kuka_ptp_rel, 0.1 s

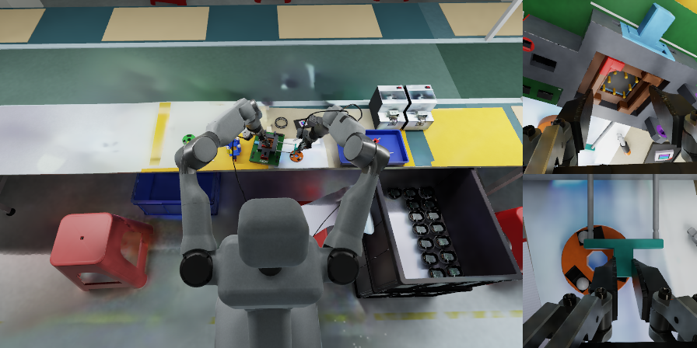R joints -129 -70 48 57 91 -2 -56, 635 -179 39, 8 37 -92, 98 -22 0, 16. L joints 136 85 -74 -48 96 -31 -48, 669 -20 63, 12 -37 -92, 95 30 1, 47. Camera -160 26 1257, 47 -1 -88, -2 -100 0

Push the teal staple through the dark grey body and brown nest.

R: PTP_REL {A1 -0.06, A2 -0.10, A3 0.06, A4 -0.03, A5 0.06, A6 -0.09, A7 0.06}
R: GRIP(0.0)
L: GRIP(46.0)
